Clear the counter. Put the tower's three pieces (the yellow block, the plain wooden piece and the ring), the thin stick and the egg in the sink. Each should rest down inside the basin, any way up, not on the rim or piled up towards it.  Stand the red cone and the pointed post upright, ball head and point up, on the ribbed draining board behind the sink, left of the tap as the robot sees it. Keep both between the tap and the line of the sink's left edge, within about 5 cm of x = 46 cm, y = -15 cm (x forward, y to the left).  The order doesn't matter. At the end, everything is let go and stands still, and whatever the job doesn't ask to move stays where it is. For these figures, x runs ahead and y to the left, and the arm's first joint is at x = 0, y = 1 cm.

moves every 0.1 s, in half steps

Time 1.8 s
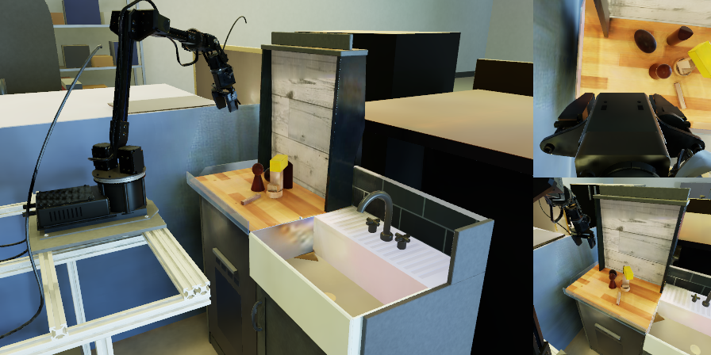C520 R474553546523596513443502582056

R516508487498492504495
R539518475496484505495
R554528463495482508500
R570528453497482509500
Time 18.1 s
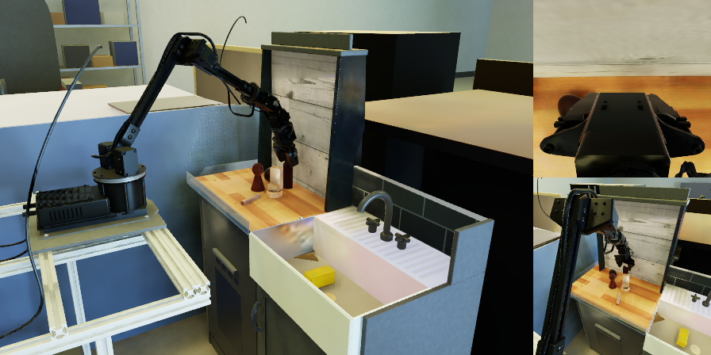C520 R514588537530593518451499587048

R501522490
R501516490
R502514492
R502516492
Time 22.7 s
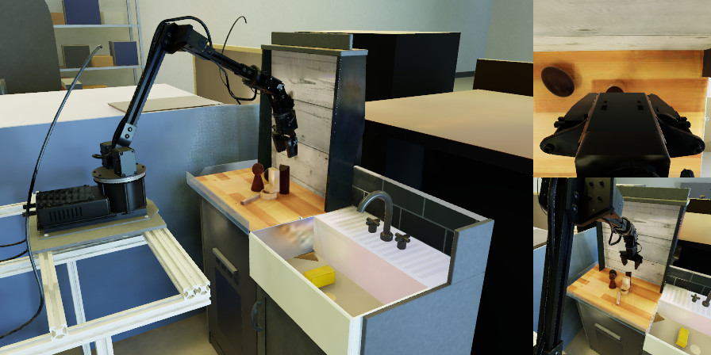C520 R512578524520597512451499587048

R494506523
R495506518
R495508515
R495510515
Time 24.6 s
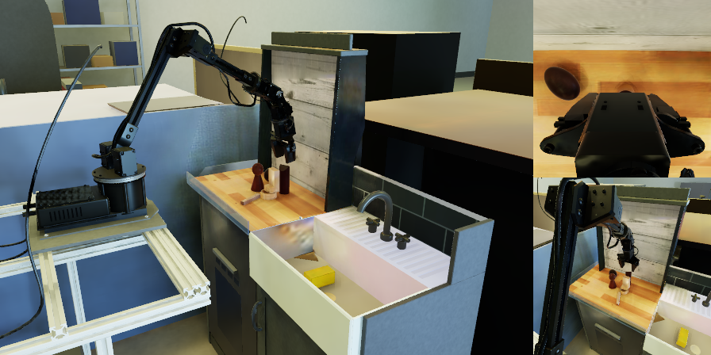C520 R511583527519597512450499587048

R500532496
R499534491
R498522494
R497520492
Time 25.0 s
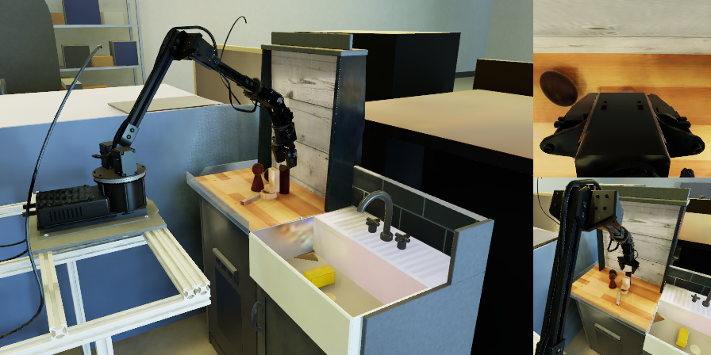C520 R512586528520597514450498587048

R499522491
R496524491
R498518489
R500514493
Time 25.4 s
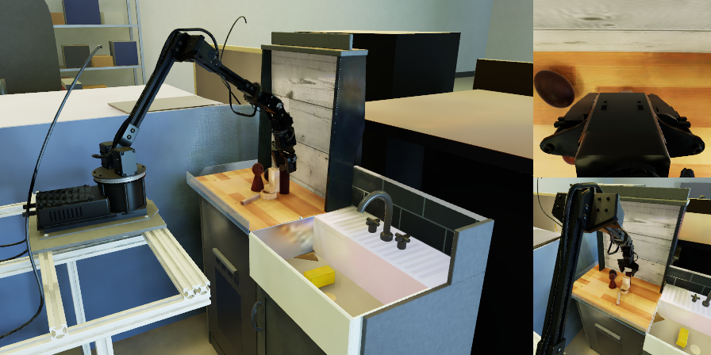C520 R512589528520597513450498587048

R501518490
R499520491
R498520489
R498514489498502504460
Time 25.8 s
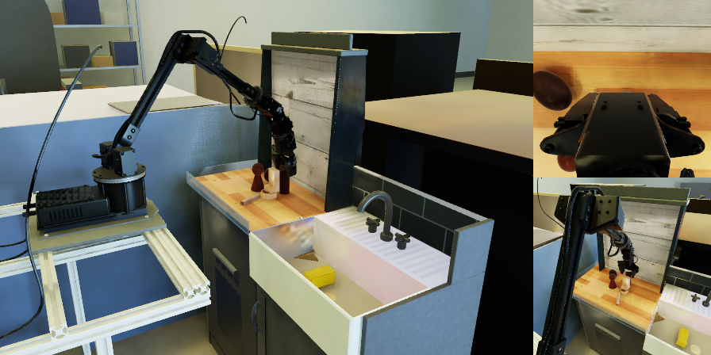C520 R512592527520597514450498587041

R496510491498502504460
R500504493498502501466
R500504493498500501474
R499504491498500501474
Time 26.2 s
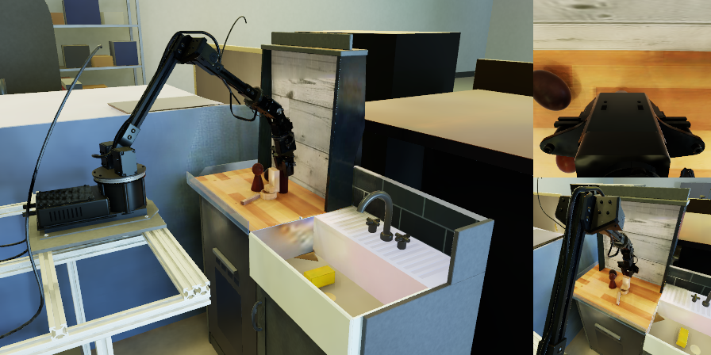C520 R512592527520597513450498587026

R500502493498500501474
R498502494
R497504495
R498502497
hold
R498502497
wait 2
R500482500
R502462499
R514448481
R527438468
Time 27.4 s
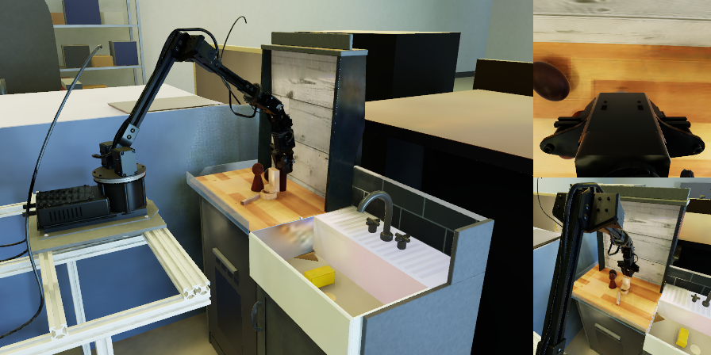C520 R511589525518598511448500585026

R540446451505504497490
R542462440505506497490
R533476433504506500490
R529480431504506500490
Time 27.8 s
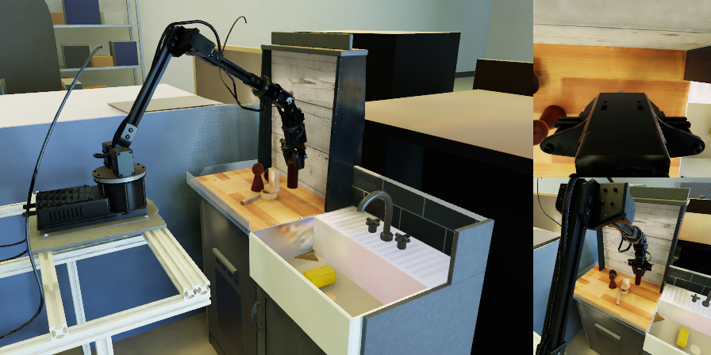C520 R517584513518598510447501585026

R524484430503506498490
R524486430505506497490
R524490430503506498490
R529490431505506497490
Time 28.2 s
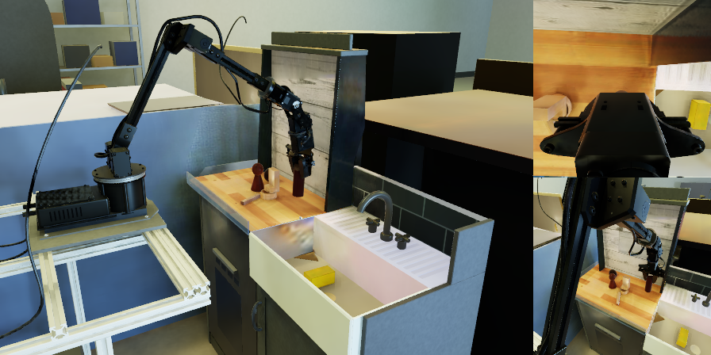C520 R520584499516598509447501585026

R532490432505506497490
R535490432505506497490
R543492437504506495490
R549494440503506498490
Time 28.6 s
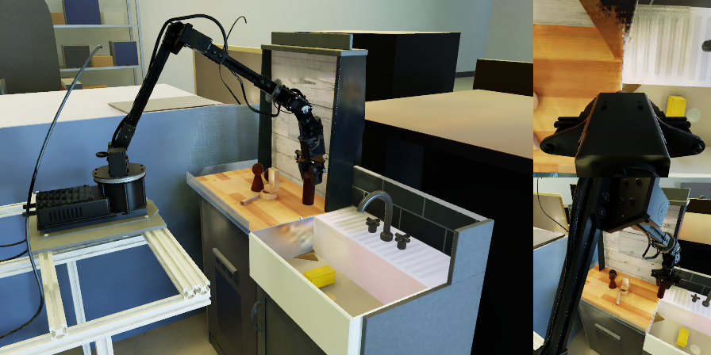C520 R525584486517598510448500585026

R559496450503506498490
R567500459503506498490
R571504478
R574508493
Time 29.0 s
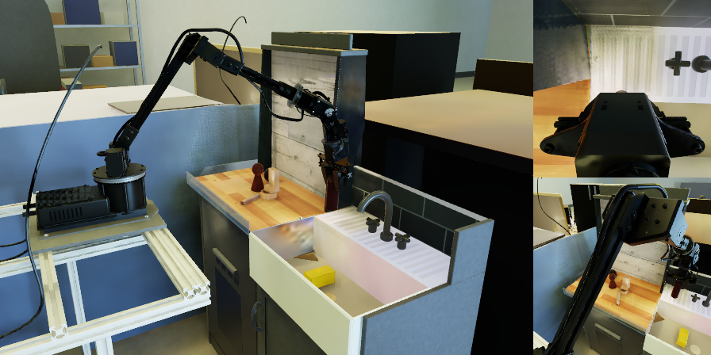C520 R538584480518598510449500586026

R548504500
R537508509
R543506515
R543508515
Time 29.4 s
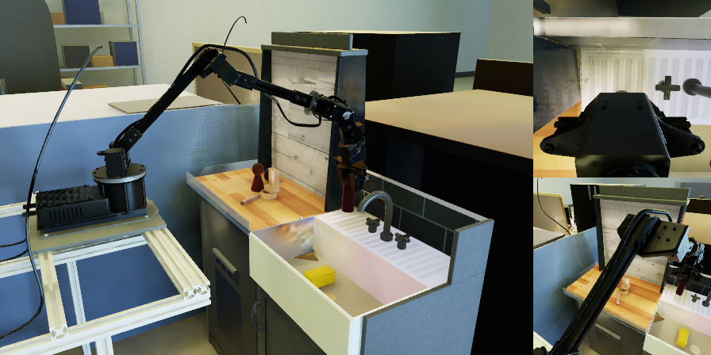C520 R546586481518598511449500586026

R530514514
R520514513
R518512512
R512504511
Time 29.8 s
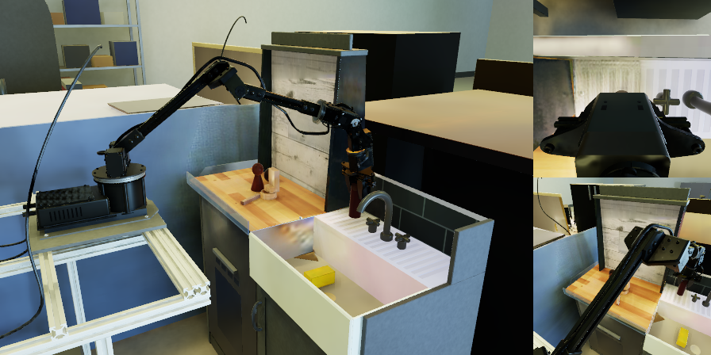C520 R550590482518598511450500586026

R508504509
R507504507
R507506507
R508504509
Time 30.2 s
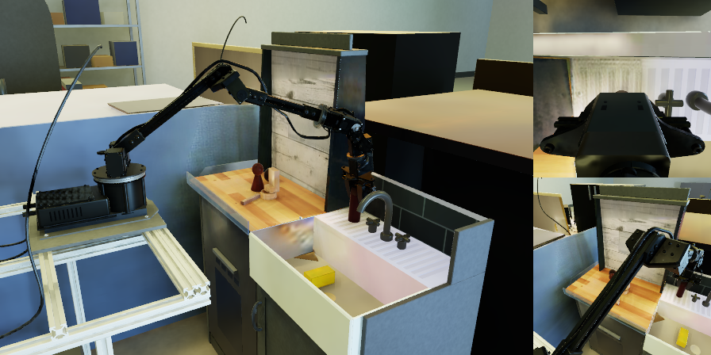C520 R550592482517598510450499587026

R508506509
R507502507
R505498508
R505498508
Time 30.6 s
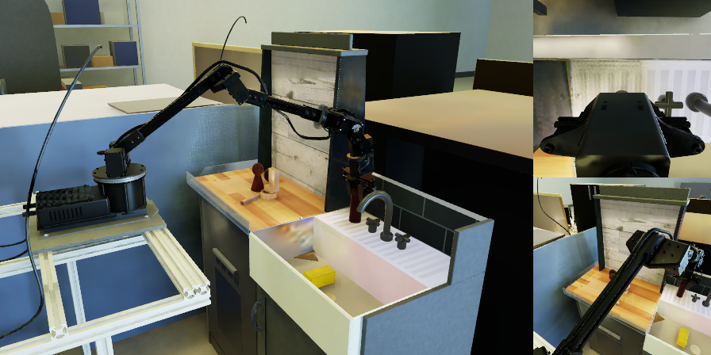C520 R550593482517598511450500587026

R505498508
R505498508
R505498508
R503500508
R502500506
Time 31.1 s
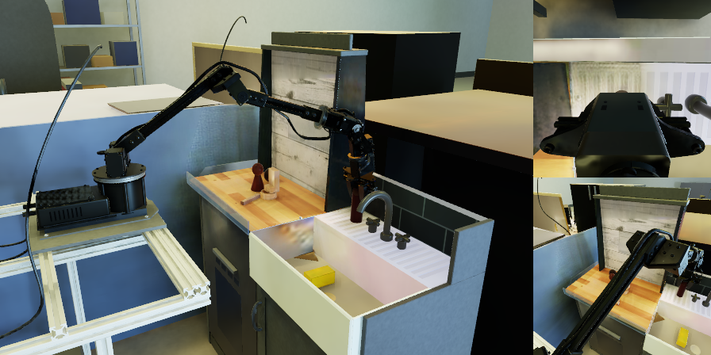C520 R551593482518598511450500587026

R500500504
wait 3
R498500501502500499517
R501498502502500499517
R501498502500498500514
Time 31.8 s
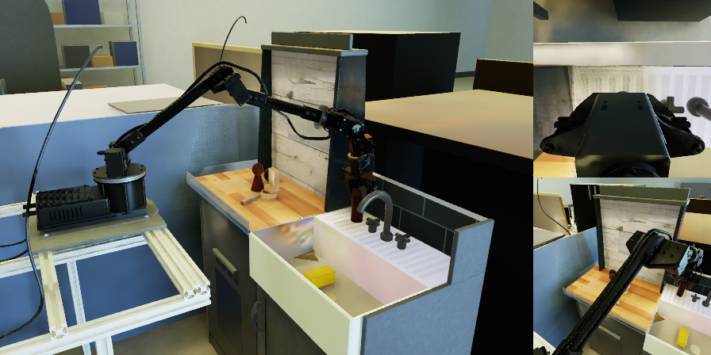C520 R551593483519598512450499587041

hold
R501498497
R500498496
R501496497
R501474497
R499454498
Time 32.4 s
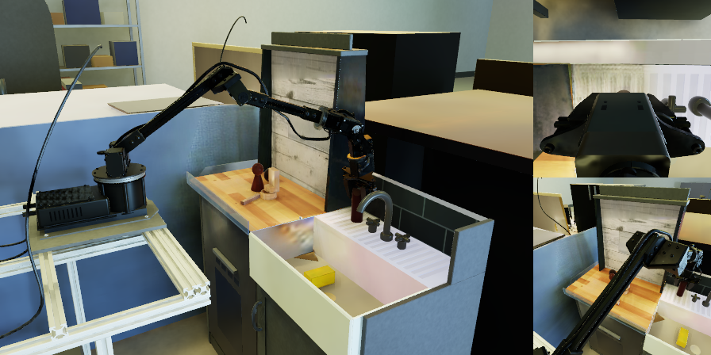C520 R550592483517598511450499586042

R479452485500504500500
R465444475500506496500
R448456474500512496509
R442468476501516494509
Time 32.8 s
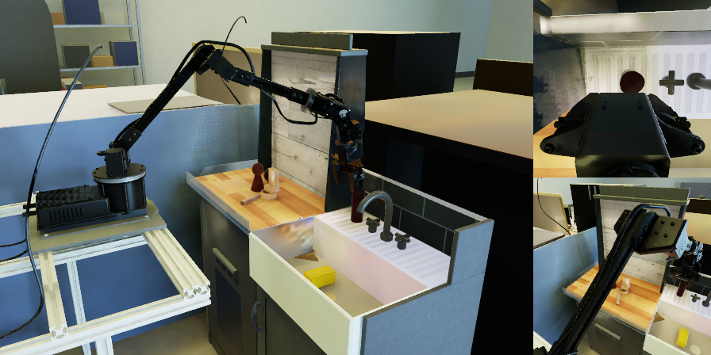C520 R542585481519598511453499589048

R438476488502516496505
R438478504500518496500
R443480522500516496500
R445484540501512494500
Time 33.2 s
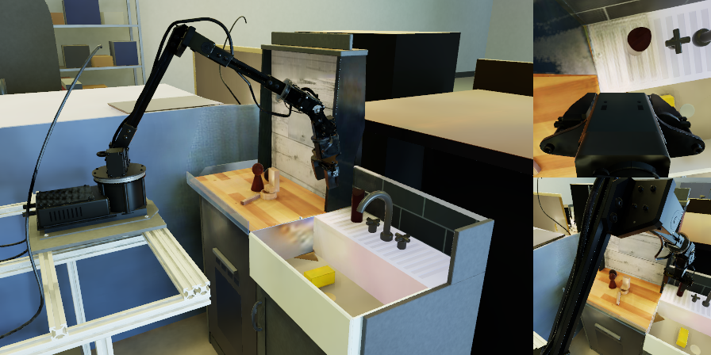C520 R530582482522597510469497595051

R448486552498510494500
R451488557498510497500
R455488560500508496500
R457488563498508494500
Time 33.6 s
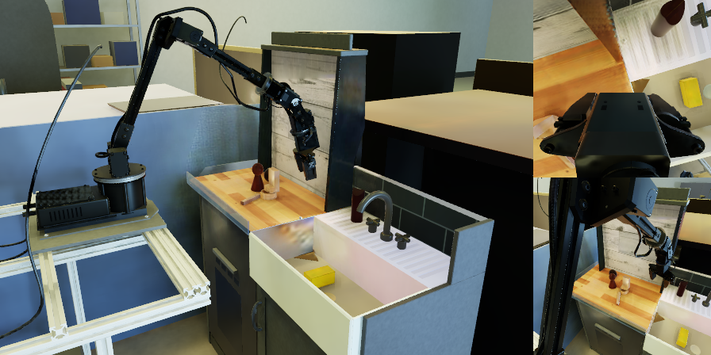C520 R521580492525597507481498598051

R459490562498510494500
R458490565500508496500
R458490565498506497500
R458490565497508495500
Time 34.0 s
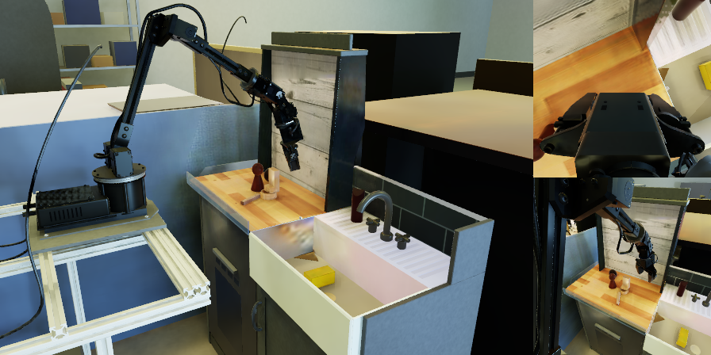C520 R514579504529596504493498600051

R458492565498510494500
R455494562498508497500
R456494564498508497500
R457492563498508497500
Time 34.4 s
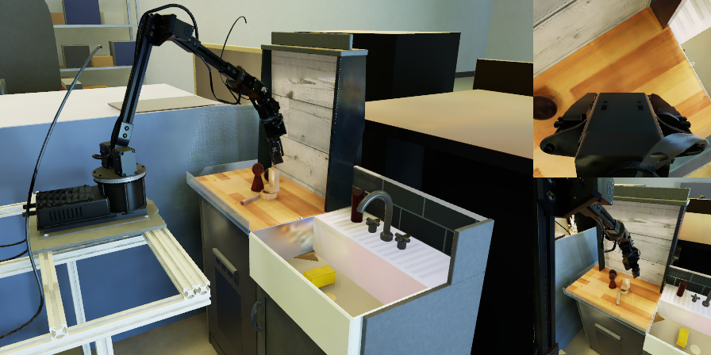C520 R506578515530595500504498600051

R457494563496508498500
R460494564498510497500
R473498543
R478506536496500498500
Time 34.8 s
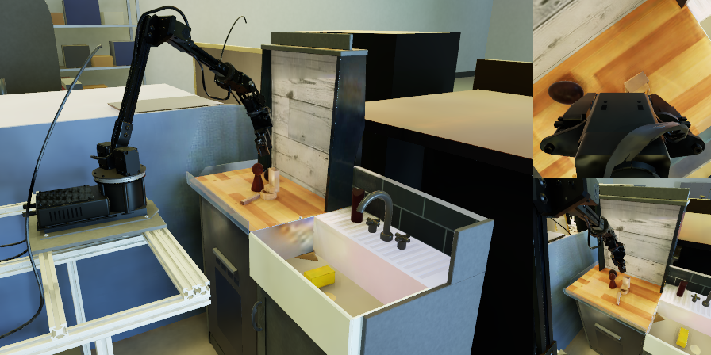C520 R499577525532595498512498599051

R479506535498506497500
R478508533498504497500
R481512526496502498500
R487514520496504498500
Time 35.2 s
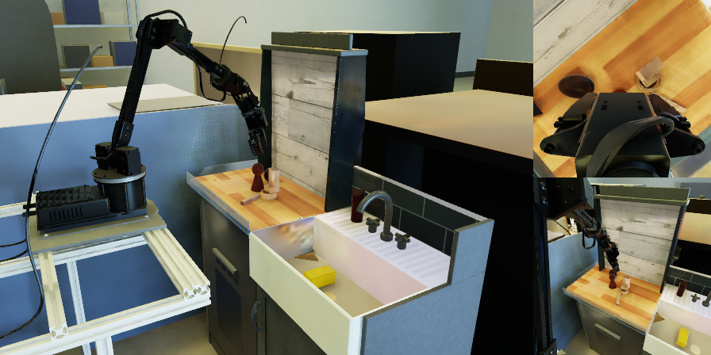C520 R496578530532595496517498599051

R489514516
R495508510
R498510504496500498500
R498514501
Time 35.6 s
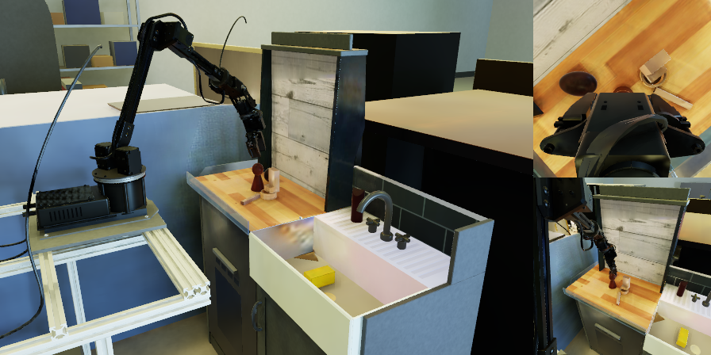C520 R495580532533594495519499598051

R498516501
R499514503
R500516500499502498500
R499510503
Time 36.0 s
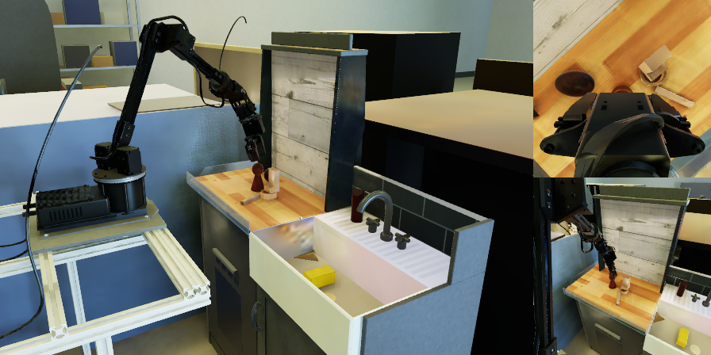C520 R494583532532594493521500598051

R501504502
hold
hold
hold
R501516497
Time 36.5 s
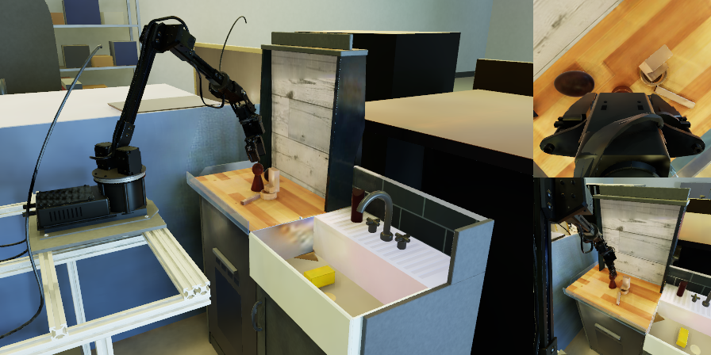C520 R495583532533594494520499598051

R501528497
R501534494
R500530493
R499526491
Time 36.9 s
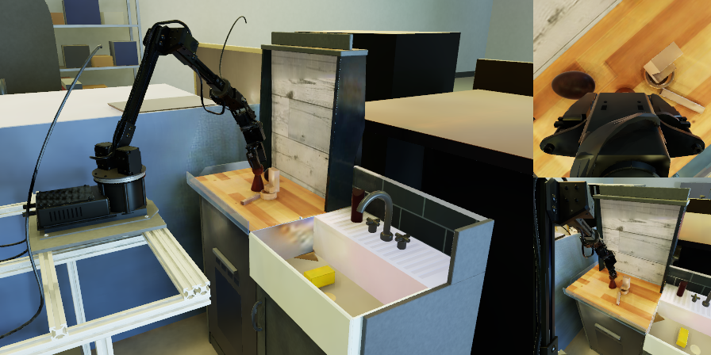C520 R495588533534594495520498598051

R500516493
R501512494
R501516494
R503518493
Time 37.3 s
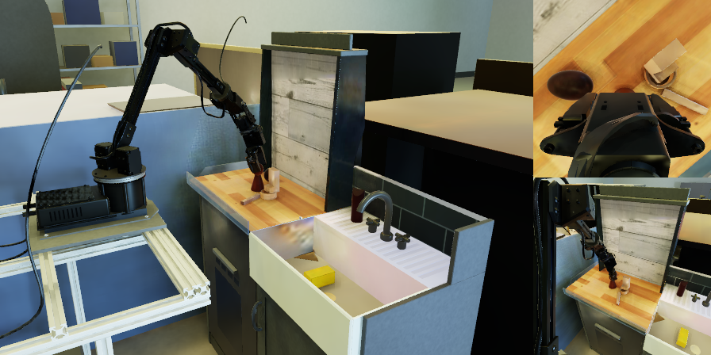C520 R495591533534594495520498598051

R502518492
R505516492
R503510493498500501460
R501506494498500501460
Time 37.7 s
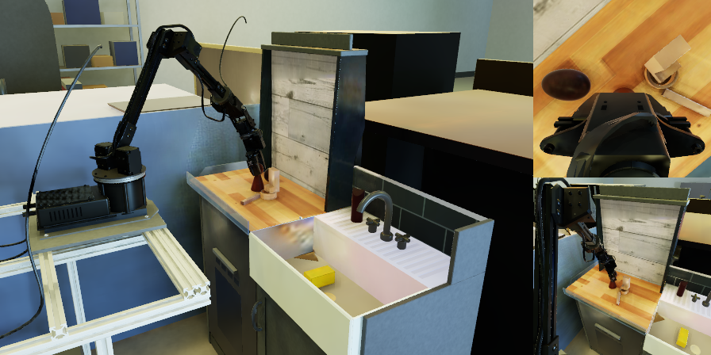C520 R495593532534594494519499598033

R501502494497500499463
R501502494497500499470
R501502494500500500470
R501502494500500500470
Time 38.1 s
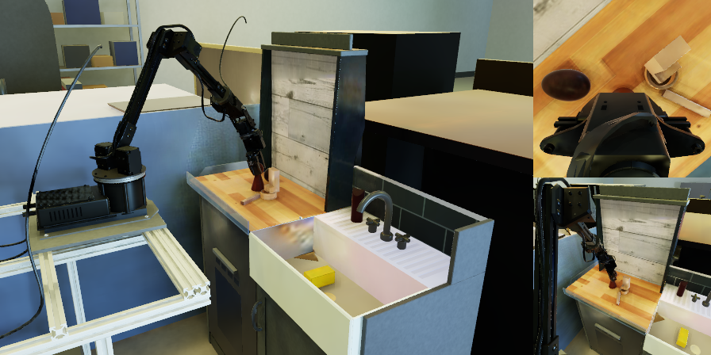C520 R495593532534594495519499598030

R501502497
hold
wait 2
R501482497
R498464497
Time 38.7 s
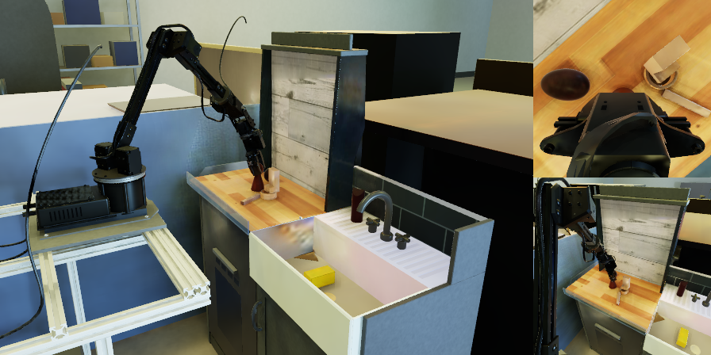C520 R495593532534594494519500598030

R486450483500496500490
R475444469502492499490
R478454455503488498490
R483468447504486500490
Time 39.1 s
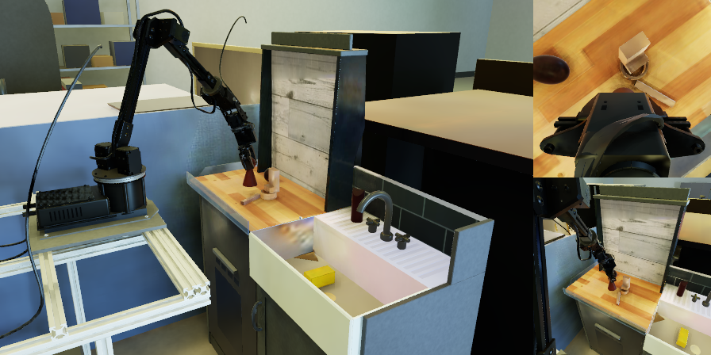C520 R489586523533594494511503599030

R500478438504488500490
R518480436505490497490
R535482437505492497490
R549486440503490498490
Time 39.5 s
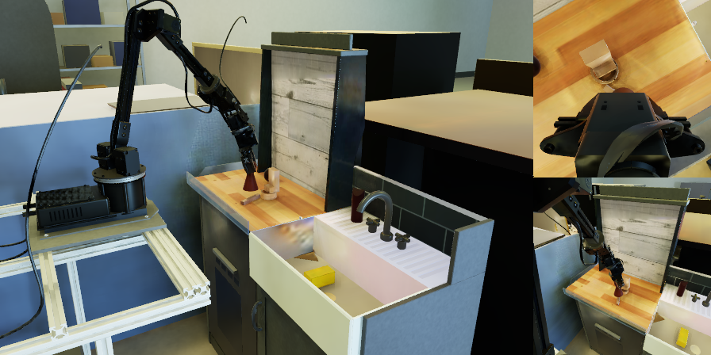C520 R492585511534594498498503600030

R557488444504494500490
R561490447504496500490
R565490449505494497490
R567492452505494497490
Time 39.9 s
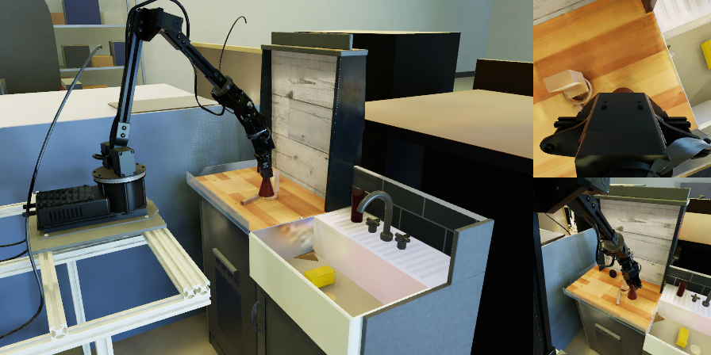C520 R501584501533594502487503599030

R567494452503494498490
R572492456505494497490
R572494456503494498490
R572494453503496498490
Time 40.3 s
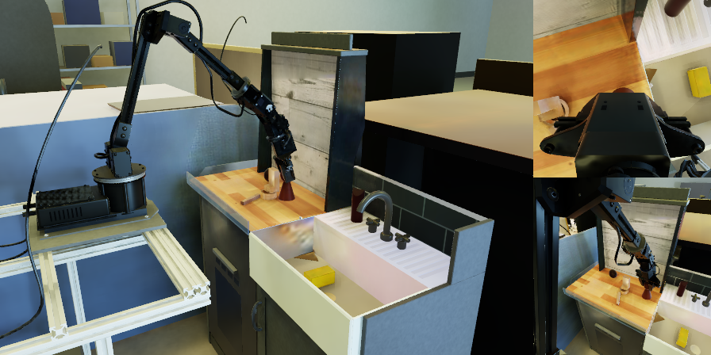C520 R513584494533594506477501597030

R570494453503494498490
R568496454503494498490
R567496452504494500490
R567496452503492501490
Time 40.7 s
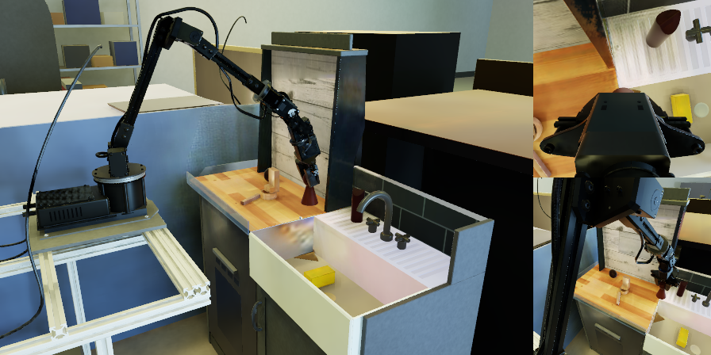C520 R525584486533594511468501595030

R567500450502494499490
R567500452503494498490
R540500470
R537504472502500499490
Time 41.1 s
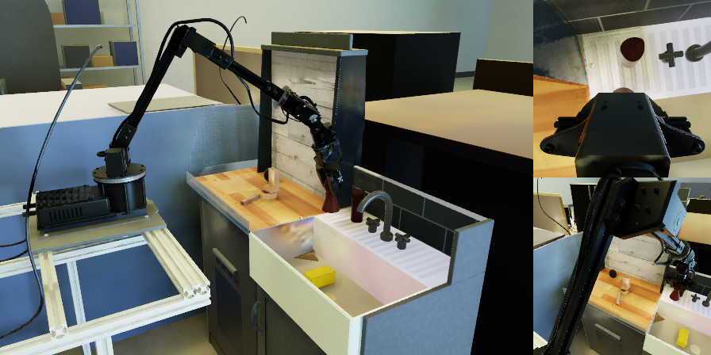C520 R535585479532594512462501593030

R540504477502492499490
R540504477503494498490
R531508478
R524512485
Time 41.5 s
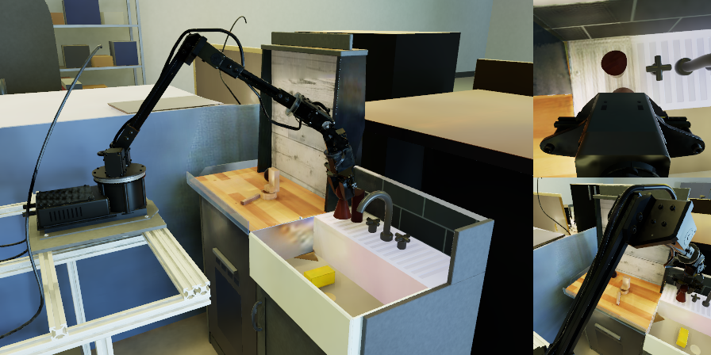C520 R541588475531594513459501591030

R518510491503500501490
R514502496
R511500495
R509504496
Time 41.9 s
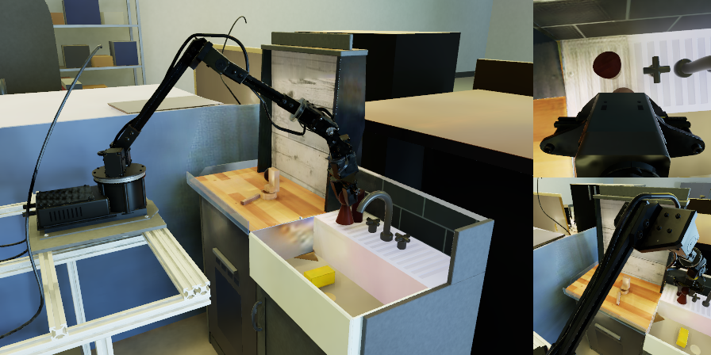C520 R542591474530594514458500591030

R509508496
R509506499
R511504498
R512498497504502495490
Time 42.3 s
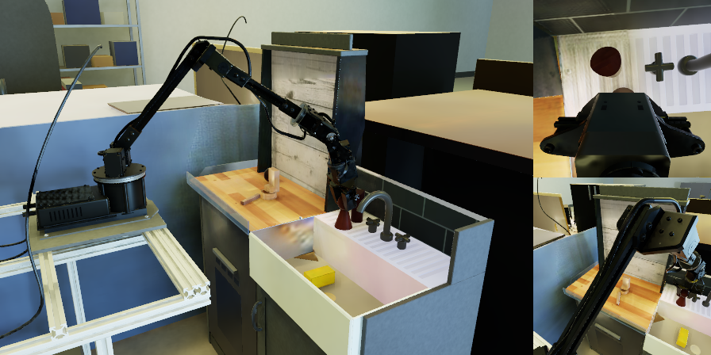C520 R542593474529595514458499591030

R511494498
R509494499
R509494499
R508494497
R508496497
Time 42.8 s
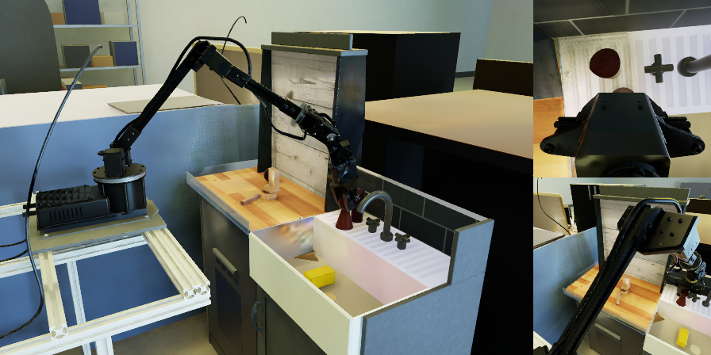C520 R542593474529594515458499591030

R507494500
R504496500
R504496500
R503496501
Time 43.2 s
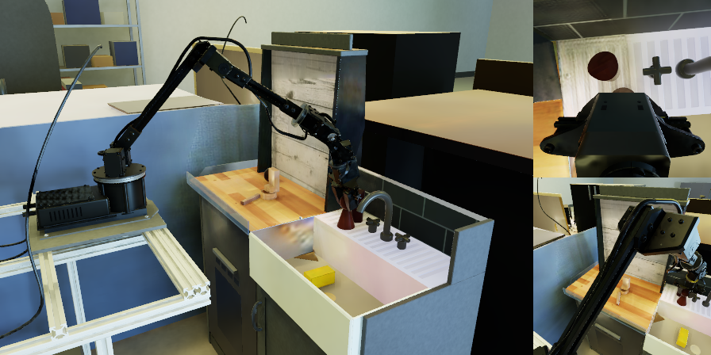C520 R543593474530594515459499591030

hold
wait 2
R501498502499498498516
R500500500500500500516
R500498500500500500513
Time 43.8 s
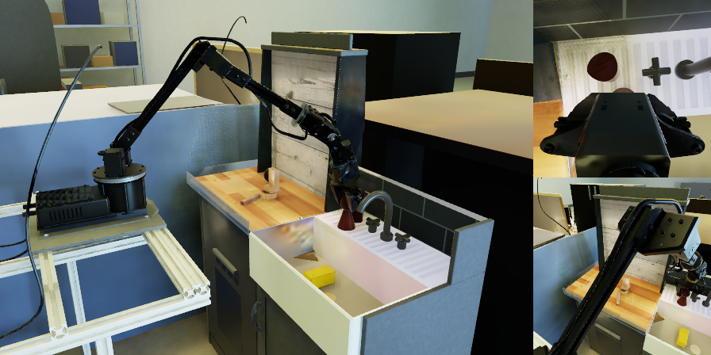C520 R543593474531594515458499591044

hold
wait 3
R497478502
R493454504
R475450516498500504507
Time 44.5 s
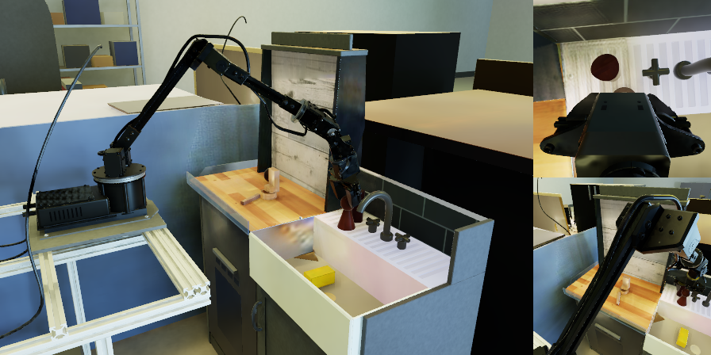C520 R543588474531594515459498591046

R457450530498500504507
R443466537495496508500
R435478551493494512500
R437486557493492512500
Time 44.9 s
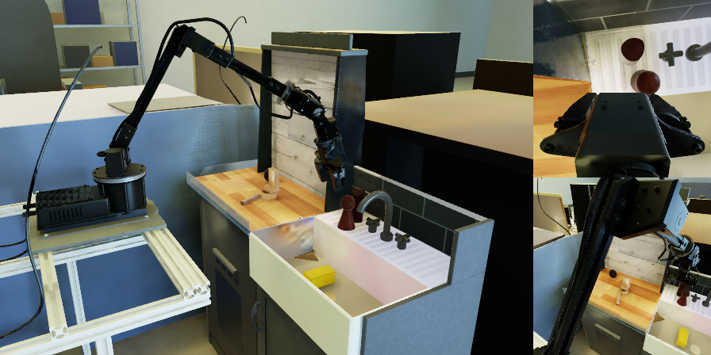C520 R533582480526596513461498592051

R442486561495492510500
R447490565493494512500
R448492567493492512500
R449494573493490512500
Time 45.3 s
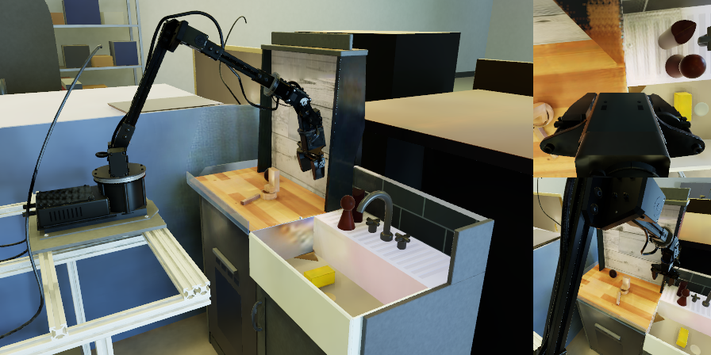C520 R523580491518598511459498591051

R451492572493492512500
R453492571493492512500
R456492571492492510500
R458494572494492509500
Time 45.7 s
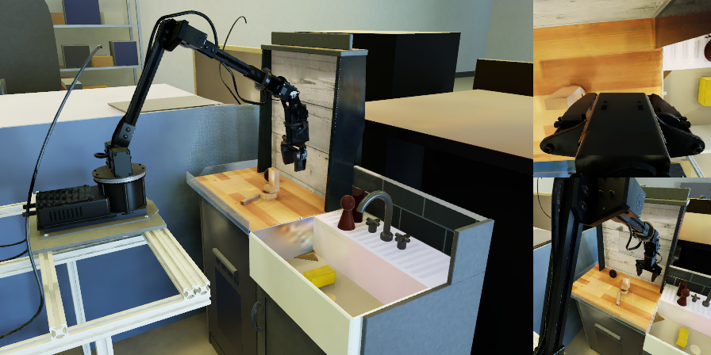C520 R514579503509599507458498591051

R457496573494492509500
R473498546494494506500
R474502541496494505500
R473510539494496506500
